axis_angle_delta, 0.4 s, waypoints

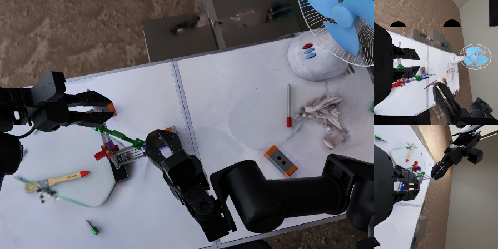R 428 -2 252, 85 21 -48, 26 -97 3, 21. L 541 89 247, 6 -71 -70, -99 4 -12, 23. Camera 150 21 1112, 32 -11 -94, -33 -94 0

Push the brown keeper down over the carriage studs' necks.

right position: 3.8 -1.2 1.2; rotation: 0.19 -0.71 -0.68 12.0; gripper: 0.0
left position: -0.1 0.1 -0.2; rotation: 0.24 0.89 0.38 0.8; gripper: 2.3
